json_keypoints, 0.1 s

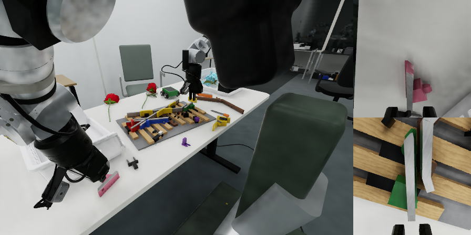R 303 -219 71, 0 0 -100, 97 23 0, 17. L 109 434 73, 8 -27 -96, 93 36 -3, 26. Camera -295 509 447, 62 -62 -48, -70 -71 0
{"right": {"points": [302.4, -219.5, 191.0, 284.9, -223.2, 70.9, 320.5, -214.8, 71.1]}, "left": {"points": [99.9, 466.2, 188.0, 130.4, 442.0, 72.2, 87.6, 425.7, 73.5]}}

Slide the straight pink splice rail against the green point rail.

{"right": {"points": [302.1, -219.5, 190.9, 285.1, -223.1, 70.8, 320.3, -214.8, 71.0]}, "left": {"points": [98.0, 466.9, 184.3, 128.8, 443.1, 68.6, 86.7, 427.0, 69.5]}}
